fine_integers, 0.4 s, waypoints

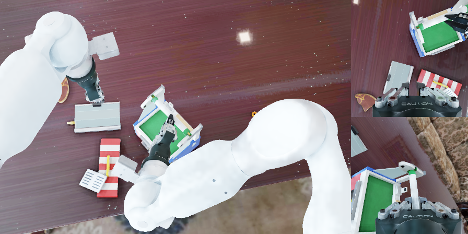R 551 -16 171, 81 -31 -50, 29 -53 80, 15. L 618 149 224, 2 -8 -100, -99 -16 -1, 16. Camera 183 38 1148, 35 -7 -93, -19 -98 0
55120,-1608,17126,20643,8795,9278,1481,61753,14859,22430,23565,-20008,1017,1626

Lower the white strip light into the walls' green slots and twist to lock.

55208,-1621,17126,20681,8663,9540,0,61699,14729,22457,23548,-20006,1013,1590
